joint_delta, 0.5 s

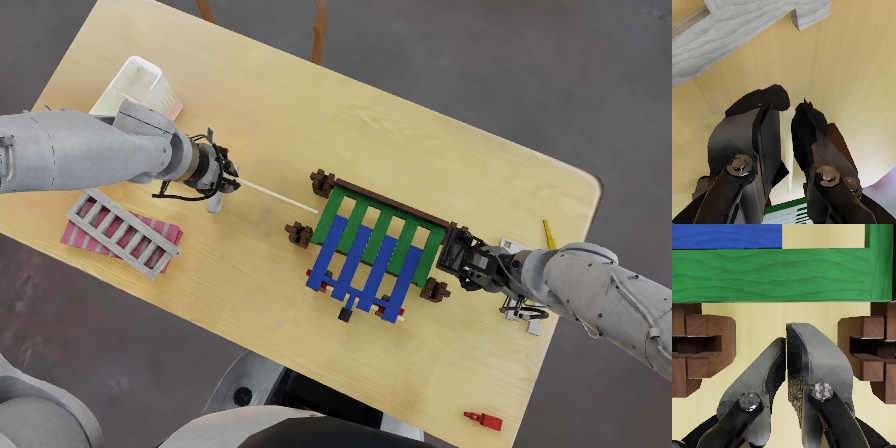R joints 21 -77 -79 -82 -10 -23 -28, 412 -95 62, 0 65 -76, 100 1 0, 0. L joints -23 -30 60 -96 -125 21 5, 401 344 71, 24 -24 -94, 97 0 25, 3. Camera 204 42 920, 22 9 -97, 39 -92 0

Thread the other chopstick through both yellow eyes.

R500497503499504503504500 L504491494490489492515497
